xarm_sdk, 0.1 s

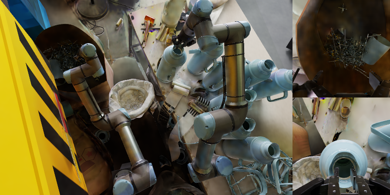R 728 -149 965, 6 0 -100, -25 -97 -2, 25. L 936 462 693, 47 32 -82, -57 82 0, 87. Camera 267 214 1782, 23 -13 -96, -19 -98 9
right.set_servo_cartesian([728.0, -149.1, 964.9, -179.1, -3.6, -14.4])
right.set_gripper_position(242)
left.set_servo_cartesian([935.8, 462.3, 693.0, 179.9, 34.8, -145.5])
left.set_gripper_position(846)

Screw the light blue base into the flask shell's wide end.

right.set_servo_cartesian([727.7, -148.2, 964.5, -178.9, -3.5, -14.5])
right.set_gripper_position(648)
left.set_servo_cartesian([935.7, 462.3, 693.1, 179.9, 34.8, -145.6])
left.set_gripper_position(845)
